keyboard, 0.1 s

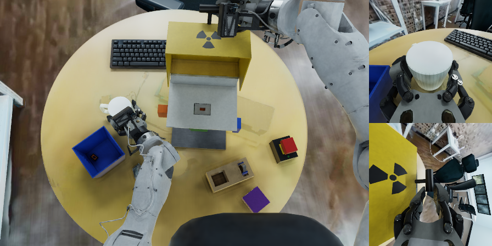R 91 589 510, -75 45 49, 4 -70 71, 20. L -228 962 385, -63 16 76, 77 0 64, 92. Camera 1030, 0 94 33, 100 0 0

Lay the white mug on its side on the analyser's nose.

R> x20 L> d3 r16 s3 k1 e2 j1 x41
